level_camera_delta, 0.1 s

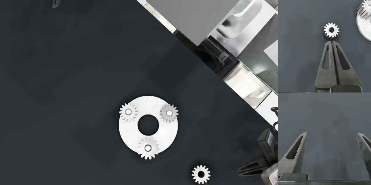R -201 689 303, -34 59 -73, -90 3 44, 71. L 206 734 -44, -71 64 -31, -50 -14 86, 0. Camera 855, 0 99 15, 100 0 0

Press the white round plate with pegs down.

R511511418509482496499 L417537550513523493500
